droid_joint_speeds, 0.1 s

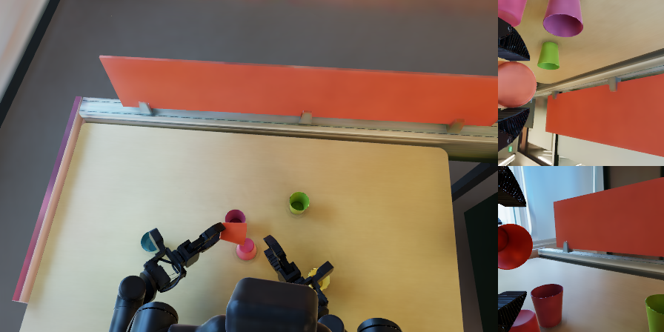R joints 21 -30 39 -111 -101 -9 9, 334 -5 205, 79 58 -18, -17 -7 -98, 95. L joints 24 25 7 -102 101 46 -9, 360 148 211, 68 -70 -21, 15 -15 98, 57. Camera 16 43 1495, 41 2 -91, 7 -100 1

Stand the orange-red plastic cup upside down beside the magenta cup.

[0.21, -0.39, -0.09, -0.22, 0.22, -0.07, -0.12, 0.10, 0.13, 0.12, 0.09, -0.30, -0.30, -0.11, 0.16, 0.57]
